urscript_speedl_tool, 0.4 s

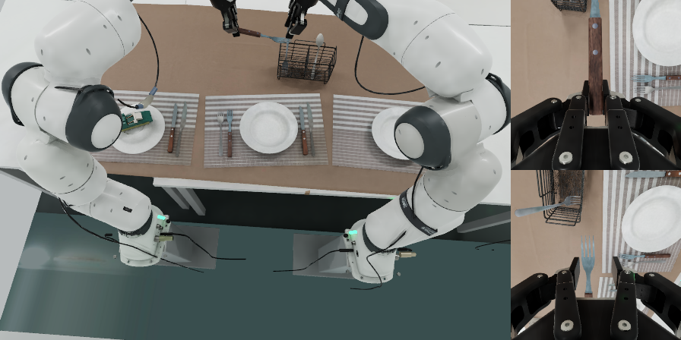R 106 717 717, -25 97 0, 1 0 -100, 42. L -57 734 728, 21 98 2, -1 2 -100, 15. Camera 1022, 0 94 35, 100 -1 0

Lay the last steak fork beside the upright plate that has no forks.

speedl(in_tool([0.000, 0.000, 0.000, 0.00, 0.00, 0.00]), a=5) # right
rq_move(134) # right
speedl(in_tool([-0.001, 0.000, -0.001, 0.00, 0.01, -0.01]), a=5) # left
rq_move(255) # left
